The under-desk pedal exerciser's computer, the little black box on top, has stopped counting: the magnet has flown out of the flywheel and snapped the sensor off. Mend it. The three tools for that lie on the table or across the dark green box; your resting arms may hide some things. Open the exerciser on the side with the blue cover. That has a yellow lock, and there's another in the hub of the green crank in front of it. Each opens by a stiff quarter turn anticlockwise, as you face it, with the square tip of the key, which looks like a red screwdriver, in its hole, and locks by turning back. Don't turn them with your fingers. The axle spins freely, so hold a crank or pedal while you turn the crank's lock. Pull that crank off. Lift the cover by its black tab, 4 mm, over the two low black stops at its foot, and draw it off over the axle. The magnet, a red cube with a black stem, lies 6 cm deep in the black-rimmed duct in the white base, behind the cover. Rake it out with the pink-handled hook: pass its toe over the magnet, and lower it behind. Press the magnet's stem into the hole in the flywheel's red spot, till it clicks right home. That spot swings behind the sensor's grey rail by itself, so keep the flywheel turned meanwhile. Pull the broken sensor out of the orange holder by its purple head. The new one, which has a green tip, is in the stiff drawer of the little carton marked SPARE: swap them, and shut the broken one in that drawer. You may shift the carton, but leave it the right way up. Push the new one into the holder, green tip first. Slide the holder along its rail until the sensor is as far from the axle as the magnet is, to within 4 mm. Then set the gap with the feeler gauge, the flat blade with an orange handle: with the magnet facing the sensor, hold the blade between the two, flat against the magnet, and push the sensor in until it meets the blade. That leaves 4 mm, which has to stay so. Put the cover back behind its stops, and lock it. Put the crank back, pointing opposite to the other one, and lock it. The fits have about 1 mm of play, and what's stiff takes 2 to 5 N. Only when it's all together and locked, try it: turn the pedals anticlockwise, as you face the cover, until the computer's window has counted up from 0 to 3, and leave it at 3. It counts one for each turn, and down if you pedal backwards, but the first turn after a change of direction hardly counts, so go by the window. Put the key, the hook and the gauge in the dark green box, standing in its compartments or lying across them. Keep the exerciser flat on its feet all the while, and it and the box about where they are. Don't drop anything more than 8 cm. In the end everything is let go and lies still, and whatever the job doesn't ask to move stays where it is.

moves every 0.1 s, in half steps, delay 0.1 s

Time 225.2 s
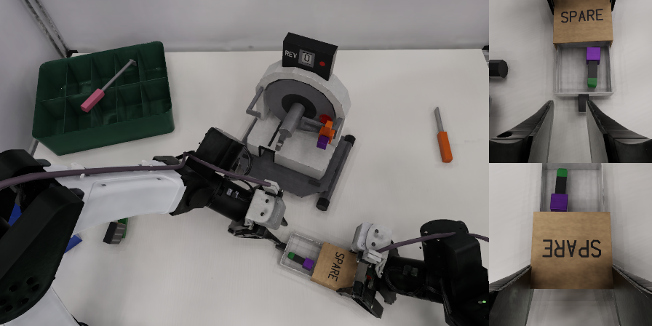C560 R534671290423554534540500592072 L510659304584545470461510408030

L519460524500474516500
L517480532495466527500
L513494534488456534500
L510498535484450537500
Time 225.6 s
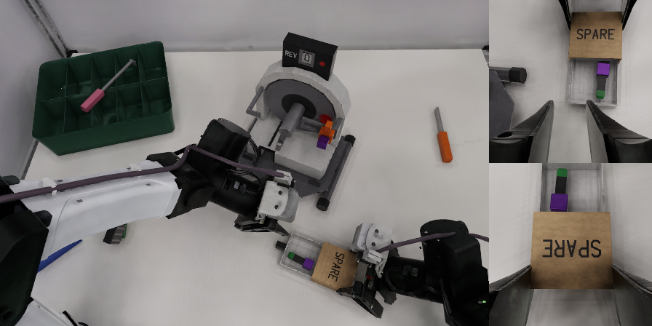C560 R534671290423554534540500592072 L513653306583551479470509405030

L506494535485446535500
L505488537486444533500
L505480537490440531500
L505474537491438529500
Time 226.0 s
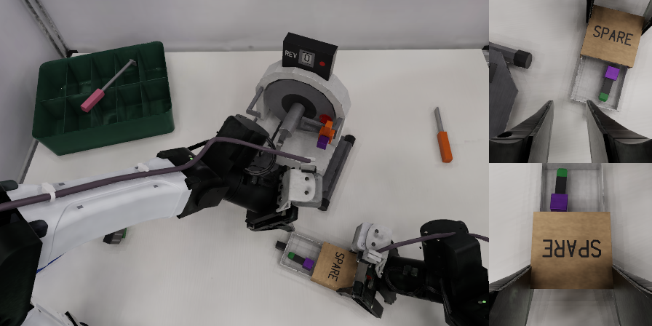C560 R534671290423554534540500592072 L515653309577563493491499400030

L503470536493436526500
L500468537494436524500
L499464536496434520500
L497460535498432517500
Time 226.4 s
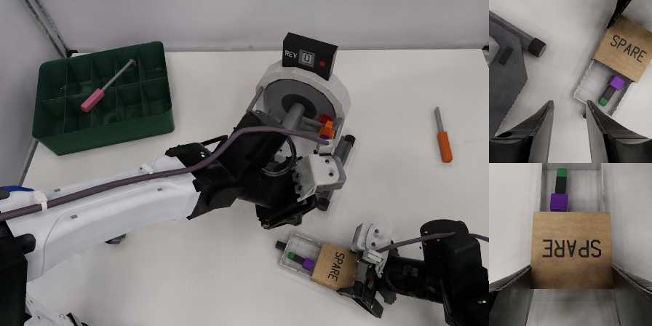C560 R534671290423554534540500592072 L516649311569571509517495402030

L497456535500432512500
L497450535501432510500
L496446537504430505500
L497440535505430503500
